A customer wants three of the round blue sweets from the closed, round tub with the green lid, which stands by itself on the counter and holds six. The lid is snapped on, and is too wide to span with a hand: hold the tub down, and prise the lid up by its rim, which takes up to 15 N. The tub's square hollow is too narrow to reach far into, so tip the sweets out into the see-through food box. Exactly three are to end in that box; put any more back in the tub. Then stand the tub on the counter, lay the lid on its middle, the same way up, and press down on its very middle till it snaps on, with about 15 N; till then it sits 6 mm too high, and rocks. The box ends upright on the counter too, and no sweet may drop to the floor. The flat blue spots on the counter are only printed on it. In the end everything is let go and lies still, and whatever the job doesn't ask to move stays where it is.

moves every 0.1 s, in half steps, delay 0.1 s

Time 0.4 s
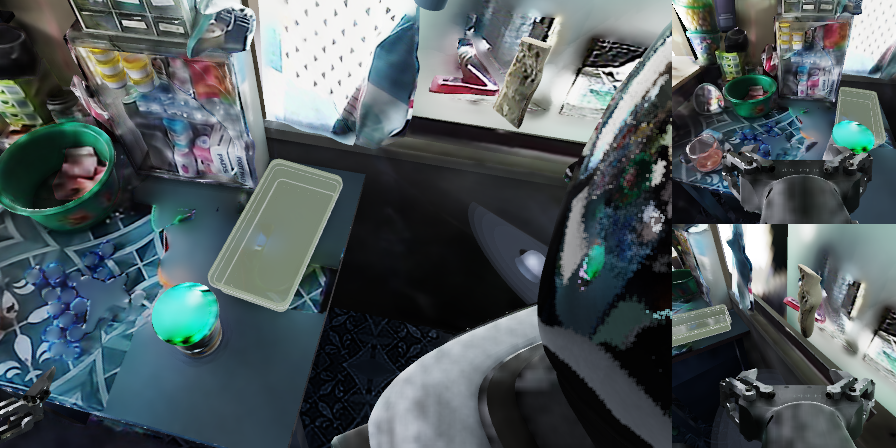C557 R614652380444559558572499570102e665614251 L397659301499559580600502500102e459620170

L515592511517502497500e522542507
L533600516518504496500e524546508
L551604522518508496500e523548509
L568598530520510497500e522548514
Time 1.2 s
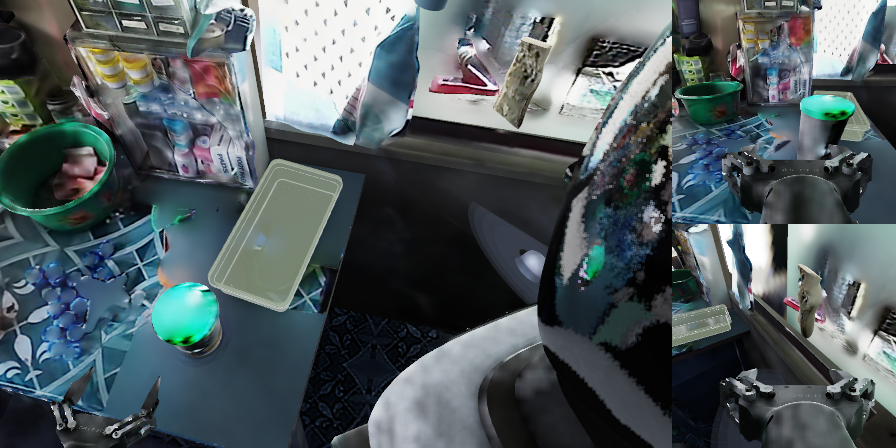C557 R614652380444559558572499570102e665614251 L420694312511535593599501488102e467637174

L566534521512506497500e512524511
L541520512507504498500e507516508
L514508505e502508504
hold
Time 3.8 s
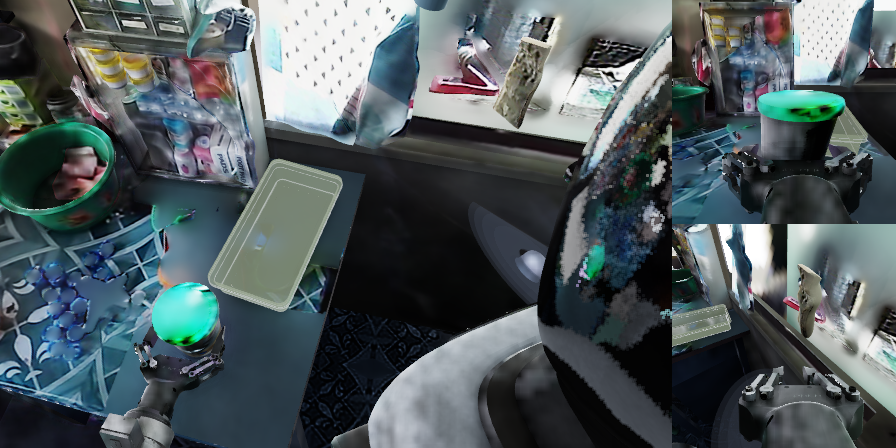C557 R614652380445560558572499569028e666604251 L437704338515526595599500484102e465654187

L499502502498500499460
L500500500500500500460
L500500500500500500460
L500500500500500500460
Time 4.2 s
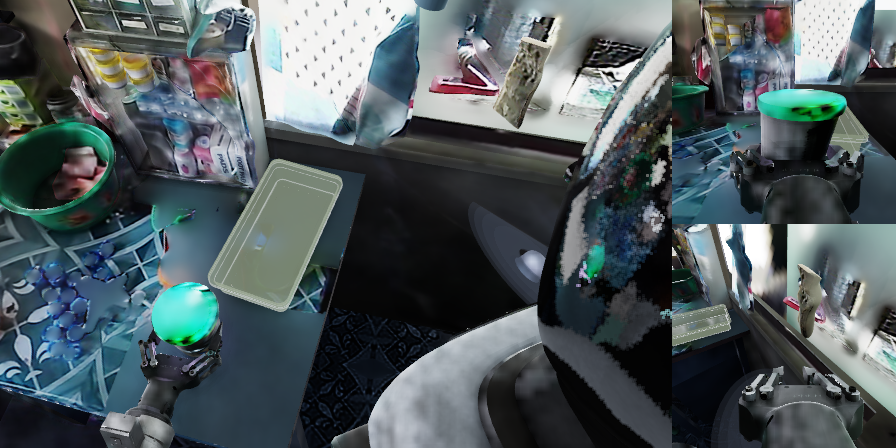C557 R614652380445560558572499569028e666604251 L437704338515527595599500484090e464654187

L500500500500500500460
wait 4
R500502500e498502499
R497504500499502504500e498508499
R492510501500504510500e497516498
R489514502499504514500e497522498
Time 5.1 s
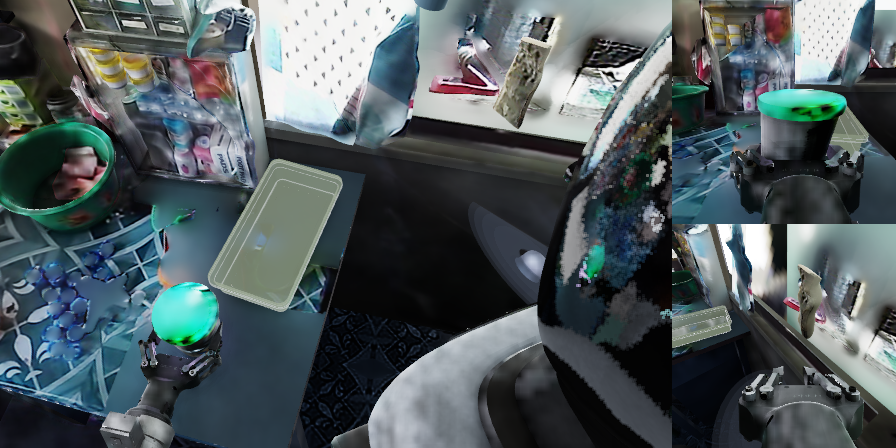C557 R613653380444558558572501569028e666605251 L437704338515527595599500484090e464654187

R486520502497506518500e497530498
R484522505496508522500e496538499
R475526507496510526500e493544500
R470530508495510531500e492550501
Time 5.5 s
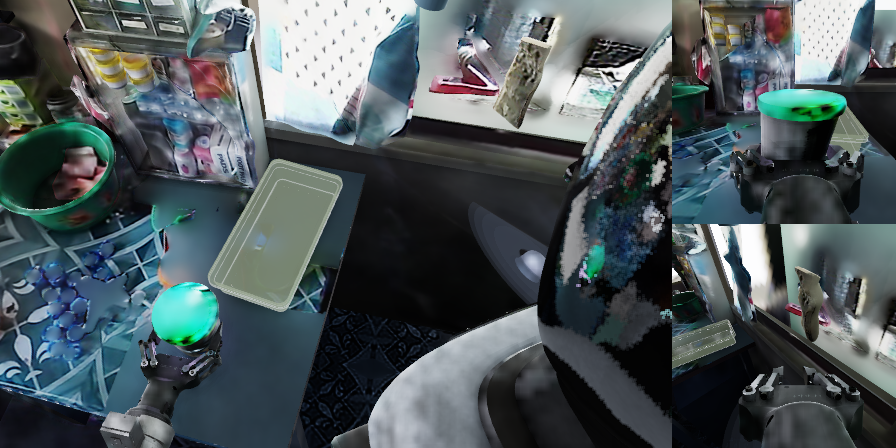C557 R609656381439551560574512566028e665611251 L437704338515527595599500484090e464654187

R461534509494508532500e489556505
R455536511491510536500e489562509
R443536513492508539500e485566511
R433538513491508540500e484570515
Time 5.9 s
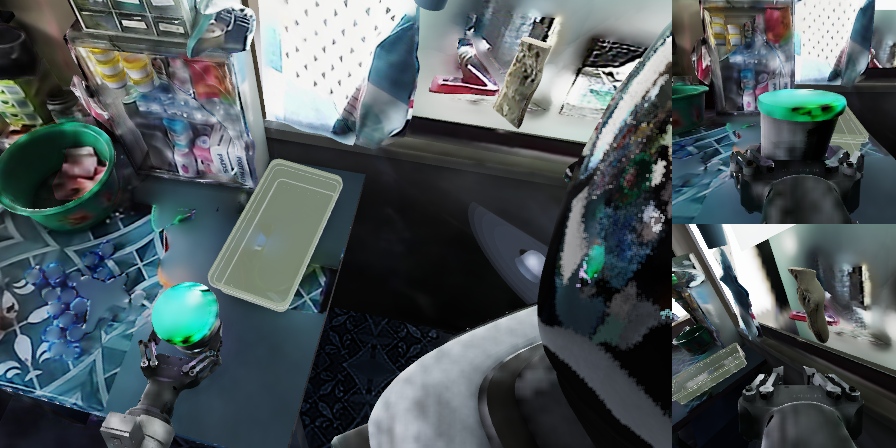C557 R600662383431538562573533560028e663622252 L437704338515527595599500484090e464654187

R423538513488506541500e481572519
R410538511487504542500e478574523
R400534511485502544500e476574530
R388534507484500543500e474574536
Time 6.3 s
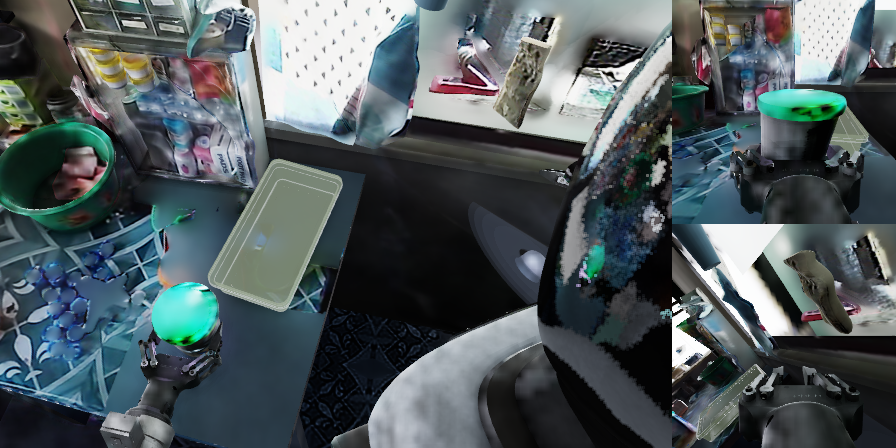C557 R584668386425522562561559553028e659637257 L437704338515527595599500484090e464654187

R378530508482498541500e471574540
R366524501481494540500e469574546
R356518497479490539500e467570552
R348514488478488536500e465566558
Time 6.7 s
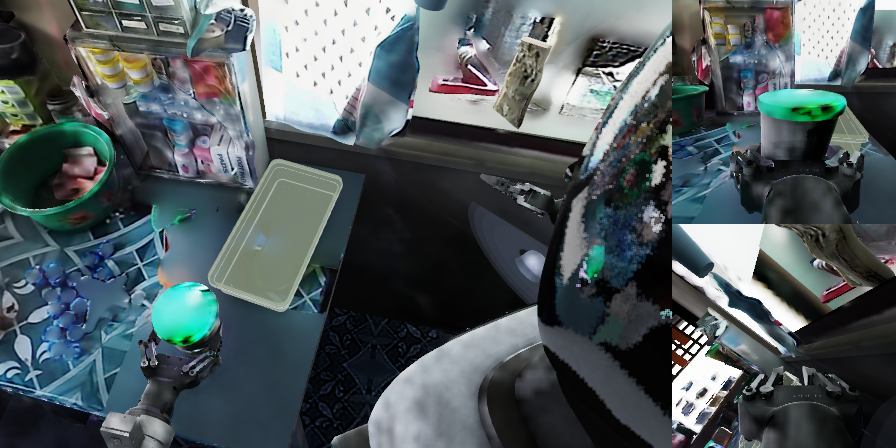C557 R560673387419507559540580544028e654651265 L437704338515527595599500484090e464654187

R342510479478486533500e462562562
R338504468478482531500e462558566
R337500458478478526500e461552571
R339496449481476523500e460546572
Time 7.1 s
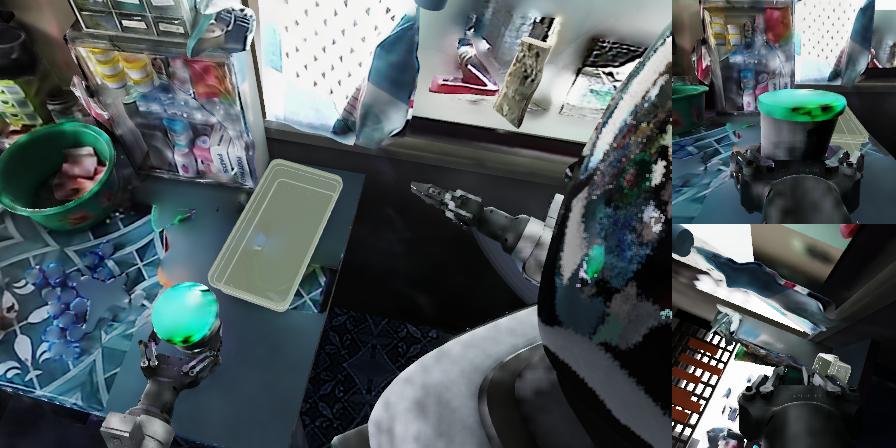C557 R529674383413497549515593533028e647663278 L437704338515527595599500484090e464654187

R344494438480474520500e459540574
R351494429481472516500e459534574
R361496423483472510500e459528574
R371498416484472505500e460522572
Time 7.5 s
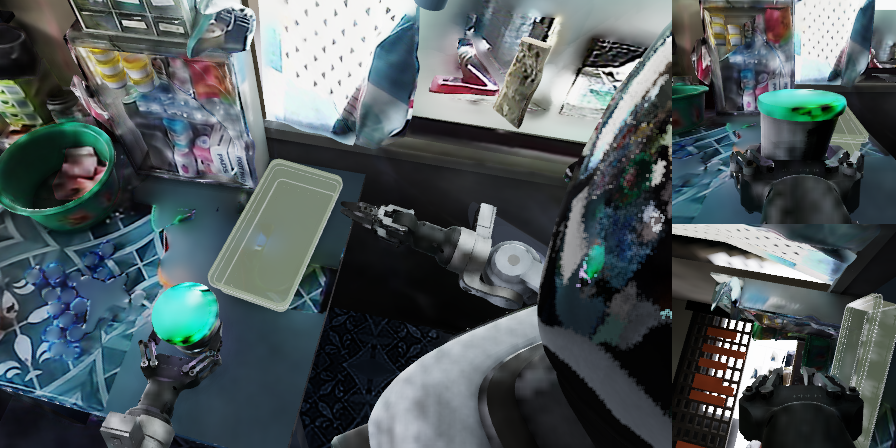C557 R500673371406491534498598520028e639670293 L437704338515527595599500484090e464654187

R383500410485472504500e463516572
R397504407489472502500e463512567
R410508410491474499500e466508564
R422512413491476496500e468504561
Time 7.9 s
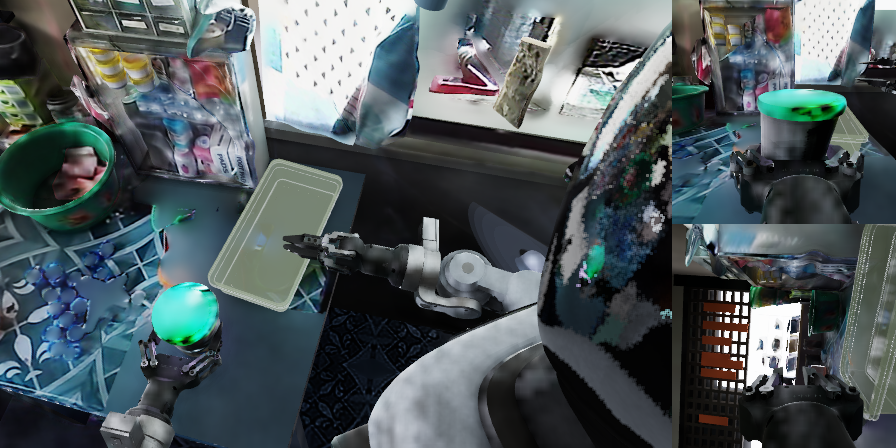C557 R477674354402492516494599509028e631673306 L437704338515527595599500484090e464654187

R435514416494478495500e470500555
R448516425495480494500e475498548
R460518433495482494500e477498542
R468514445498484496500e480496535
